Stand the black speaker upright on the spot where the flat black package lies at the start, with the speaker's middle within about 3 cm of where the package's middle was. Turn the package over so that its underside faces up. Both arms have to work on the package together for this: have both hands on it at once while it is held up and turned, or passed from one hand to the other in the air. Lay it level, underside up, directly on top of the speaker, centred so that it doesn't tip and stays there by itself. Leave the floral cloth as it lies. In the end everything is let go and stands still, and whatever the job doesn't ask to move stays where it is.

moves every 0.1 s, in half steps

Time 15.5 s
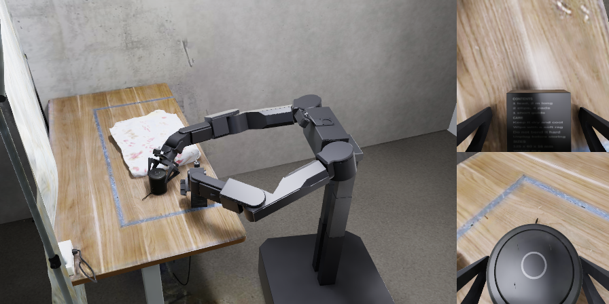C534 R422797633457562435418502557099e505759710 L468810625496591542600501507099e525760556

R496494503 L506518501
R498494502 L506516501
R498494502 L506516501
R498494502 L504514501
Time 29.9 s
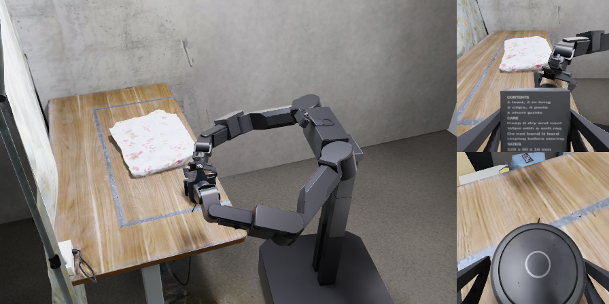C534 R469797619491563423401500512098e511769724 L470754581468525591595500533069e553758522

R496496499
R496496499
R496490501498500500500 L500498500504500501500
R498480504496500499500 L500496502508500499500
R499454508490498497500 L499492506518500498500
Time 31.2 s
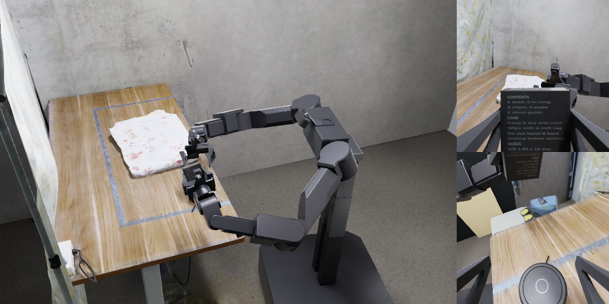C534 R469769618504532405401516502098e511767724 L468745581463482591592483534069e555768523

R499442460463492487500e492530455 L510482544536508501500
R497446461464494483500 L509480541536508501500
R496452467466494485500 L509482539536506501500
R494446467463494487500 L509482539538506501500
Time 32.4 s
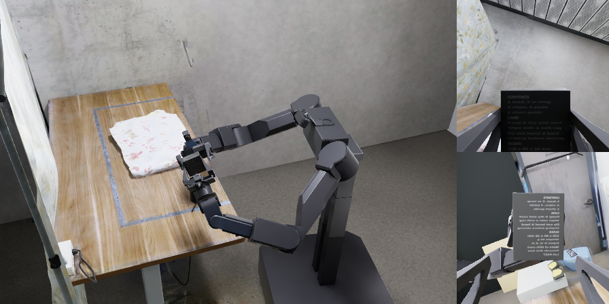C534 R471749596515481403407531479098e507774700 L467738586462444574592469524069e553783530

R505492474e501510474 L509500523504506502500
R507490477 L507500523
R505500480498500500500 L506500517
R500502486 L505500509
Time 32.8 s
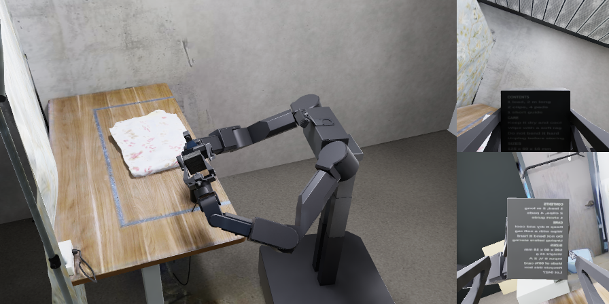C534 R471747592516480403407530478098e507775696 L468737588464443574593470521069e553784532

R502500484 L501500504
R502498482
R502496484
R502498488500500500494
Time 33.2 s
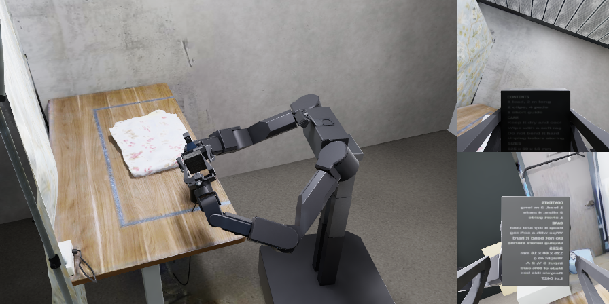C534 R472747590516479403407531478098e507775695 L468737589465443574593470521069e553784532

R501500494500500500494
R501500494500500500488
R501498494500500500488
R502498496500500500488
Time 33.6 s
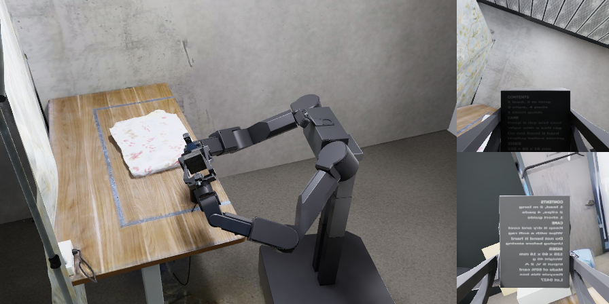C534 R472748590516480403407531479080e507775694 L468737589465443574593470521069e553784532

R500498498500500500488
R502498500500500502488
R502498500500500502488
R502500500500500500488
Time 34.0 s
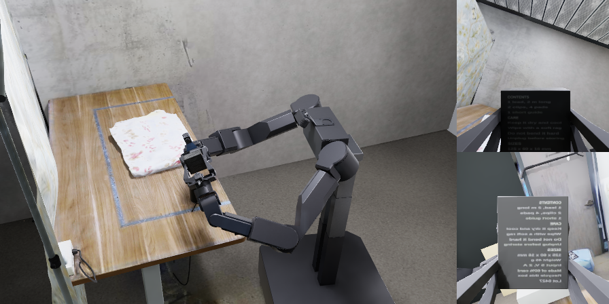C534 R471748590515480403407531479069e507775694 L468737589465443574593470521069e553784532

R502500498500500500494
R502500500498500500494
R502500500500500500494
R500500500500500500504
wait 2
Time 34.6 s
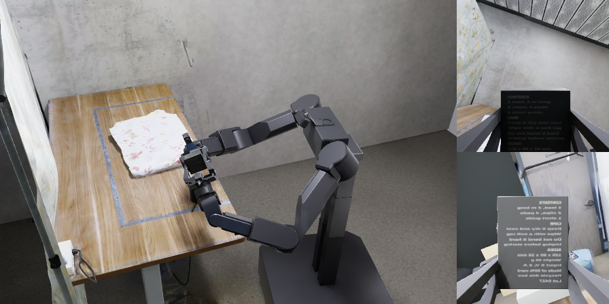C534 R471748590515480403407531479069e507775694 L468737589465443574593470521069e553784532

L500502500500500500531
L500502500500500500531
L500502500500500498521
hold
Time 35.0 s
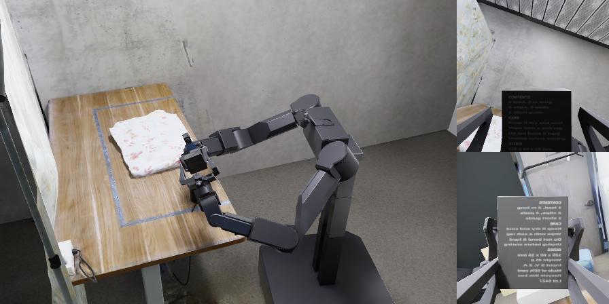C534 R471748590515480403407531479069e507775694 L468737589465443574593469521098e553784532

hold
hold
hold
L503504490
L505504480
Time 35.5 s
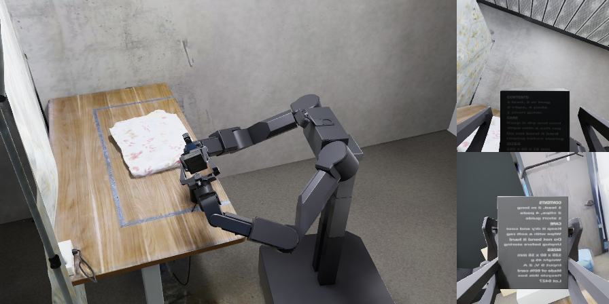C534 R471748590515480403407531479069e507775694 L468737589465442573593469520099e553784532

R501506506506500501500 L511510461496498499500
R500510514510500503500 L514514437494496499500
R503514525519500507500 L519516418486494498500
R499518538527502507500 L517514415480494497500
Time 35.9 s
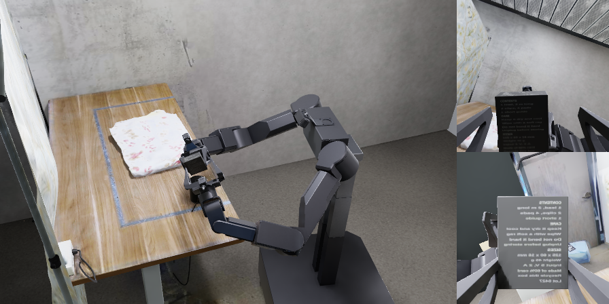C534 R471750591515487402407532482069e507775696 L473738582468444576594471518099e557783528

R500506534519502508500 L506510434484494498500
R504506533521500511500 L507502442478494499500
R508520535533498510500 L519490442470496500500
R506522547537500513500 L518480434473492503500
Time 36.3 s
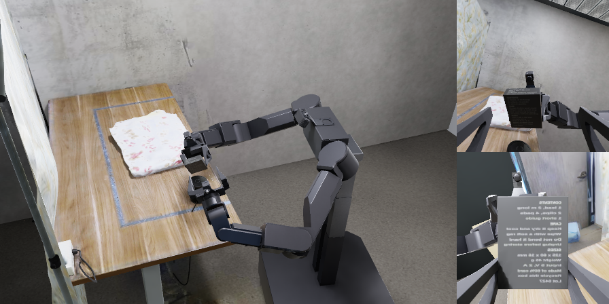C534 R471755597514507401406531488069e507771704 L478741574469458585594473521099e562776521

R497520556537504513500 L512480439479492503500e521466474
R502524551537502513500 L500494470488496500500
R508524545537498513500 L495492479
R504524547537500511500 L494490485
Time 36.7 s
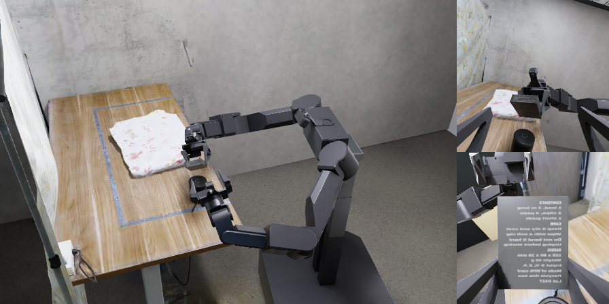C534 R470760607511533406403526497069e507764712 L480740567467466588594476526099e565773518

R500524550537502511500e502474533 L494488485
R502524551537502513500e502476529 L494490485
R502526547535502513500 L494490485
R500524546537500513500 L495490489
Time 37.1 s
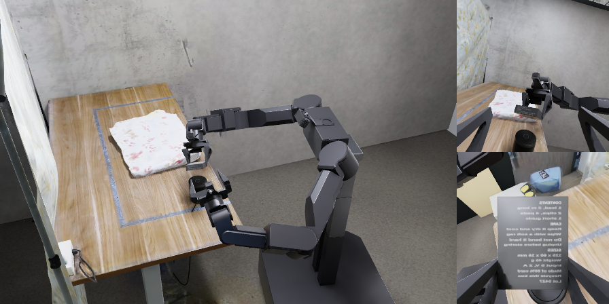C534 R470767616507557418402519505069e507760718 L479739566467465588594477527099e565772518

R499528542539502511500 L499494494
R500534534539502511500 L499498496
R502540529539500511500
R501542524537502511500
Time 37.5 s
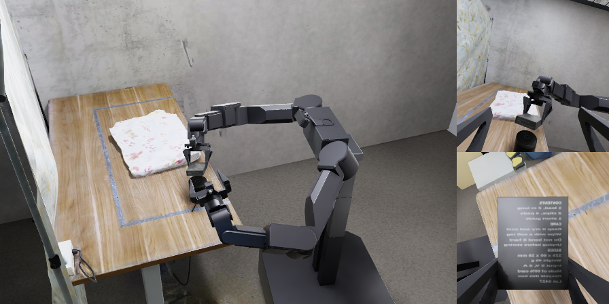C534 R469775623501579439401509511069e506753718 L479739566466465587593477527099e565772518

R501540522535502511500e496452498
R505524511521498507500e498450500
R502518514517498506500
R498524518516502504500
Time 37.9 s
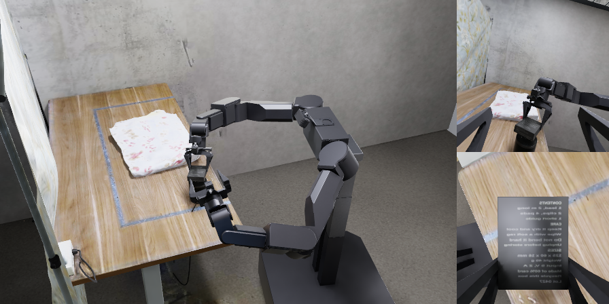C534 R469780625497587451401503512069e506746717 L479739566466465587593477527099e565772518

R500530516516502504500
R503520510510500503500e502472502
R503516506e502470502
R500512512506500503500
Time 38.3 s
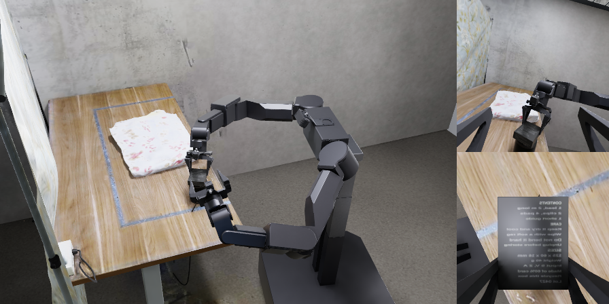C534 R469785625496590456401501512069e506744716 L479739566466465587593477527099e565772518

R498516514
R500518512504500501500
R500518512 Le499512504
R501516510e502486502 Le499512504
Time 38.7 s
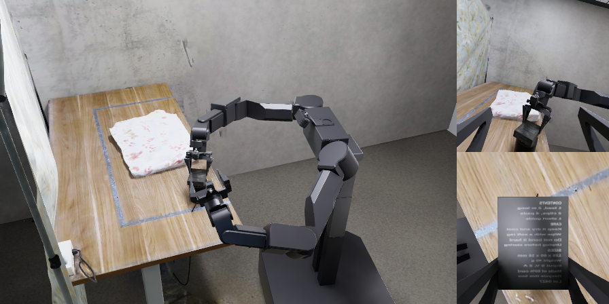C534 R469785625495590457401500513069e506743716 L479738565466466588593477528099e565772518

R501518508e502486502 L499504504
R500512514 L499512508
R498504512 L499512508
R498504512 L499512508
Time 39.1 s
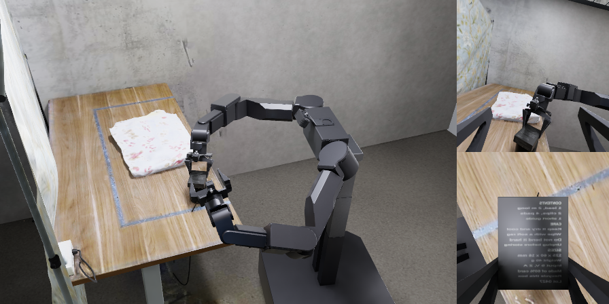C534 R469787625495590457401500512069e506742716 L480737564466465587593478528099e565772518

R498504512 L501508508
R498504512 L501504506
R498504512
R499504510
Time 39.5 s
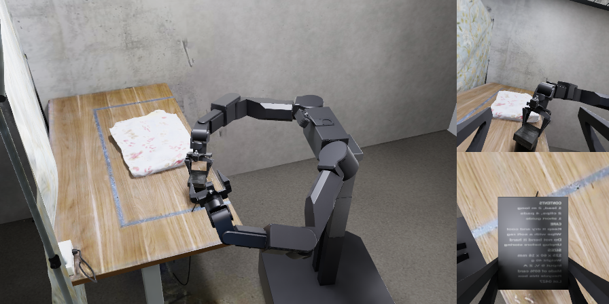C534 R469787626495590457401500513069e506742716 L479738564466465587593477528099e565773518

R501504506
R501504504
R502504502
R500504502
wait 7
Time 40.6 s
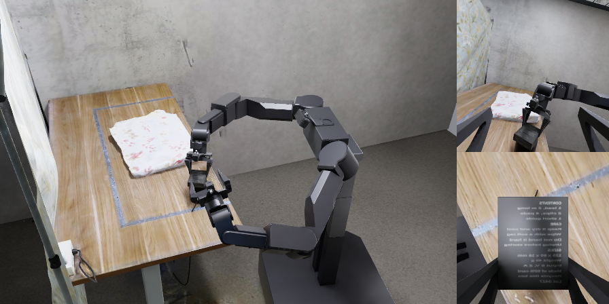C534 R469787626495590457401500513069e506742717 L479738565466465587593477528099e565773518

R500502500500500500531
R500502500500500500531
R498496498498500500520
R501494494
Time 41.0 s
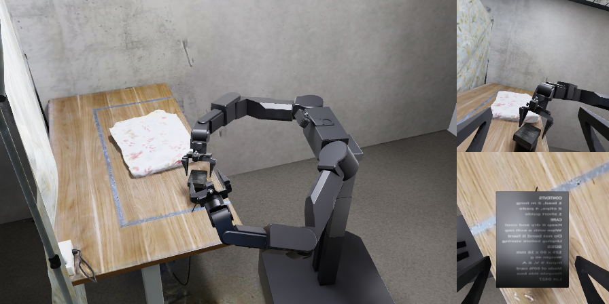C534 R469788627495591458401500513098e506742717 L479738565466465587593477528099e565773518

R501496494
R501496494
R501498496
R502488500
R503480506
R501456520
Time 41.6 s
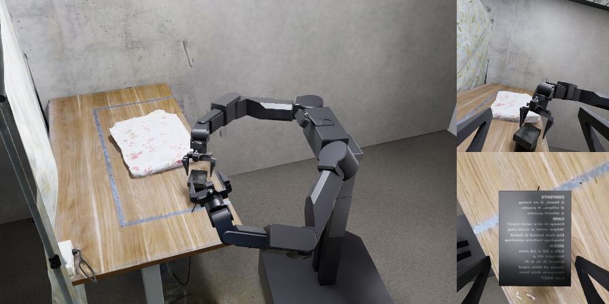C534 R470788627496591459401502513098e506742717 L479738565466465587593477528099e565773518

R500428530
R500412534
R502414533e518440531
R505440523e516446520
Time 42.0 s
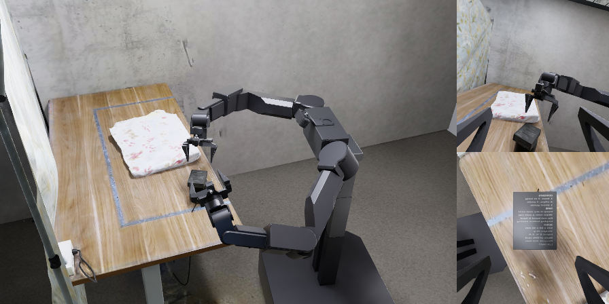C534 R470771633496590457401502513098e508733723 L480738565466465587593477528099e565773518

R499462522503500504500
R505490511
R503508504
R504506502
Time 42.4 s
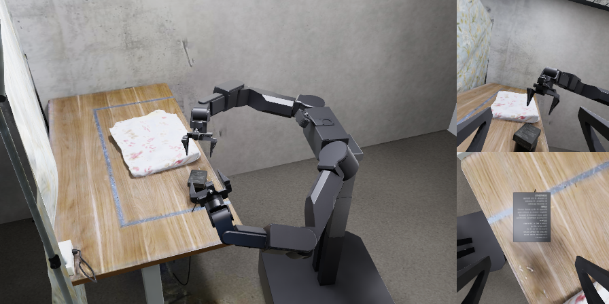C534 R470767635495590457401500513098e510729724 L480738565466465587593477528099e565773518

R504506502
R504506502
R504506502
R502504502
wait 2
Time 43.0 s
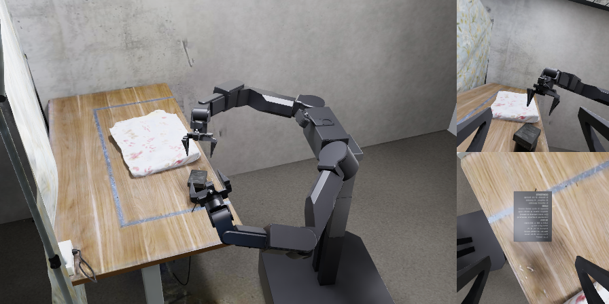C534 R470768635495590458401500513098e510729724 L480738565466465587593477528099e565773518

hold
hold
hold
hold
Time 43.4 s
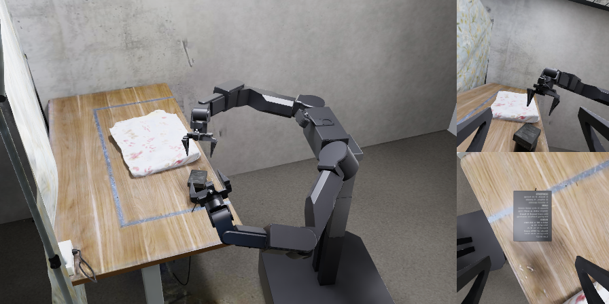C534 R470768635495590458401500513098e510729724 L480738565466465587593477528099e565773518

hold
hold
hold
hold
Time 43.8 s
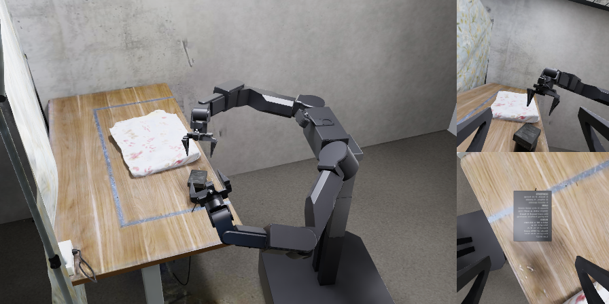C534 R470768635495591458401500513098e510729724 L480738565466465587593477528099e565773518

done
